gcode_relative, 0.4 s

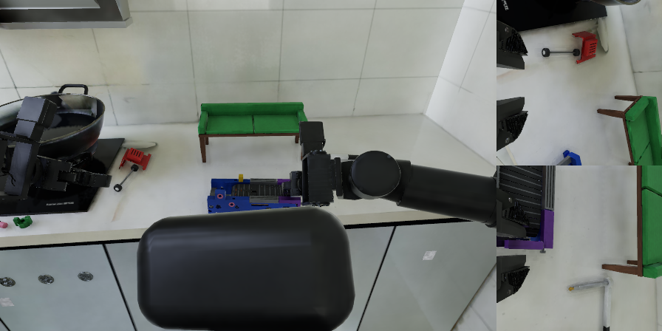R 560 -166 61, 74 -7 -67, -9 -100 1, 22. L 525 318 151, 72 -28 -64, -37 -93 -2, 35. Camera -67 20 562, 83 -7 -55, -8 -100 0

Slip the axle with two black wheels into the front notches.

T1 G91 G1 X-10.9 Y1.7 Z16.6 A-0.1 B-0.5 C-0.1 S22.7
T2 G91 G1 X29.6 Y16.3 Z-33.7 A-1.5 B-3.1 C2.6 S38.9
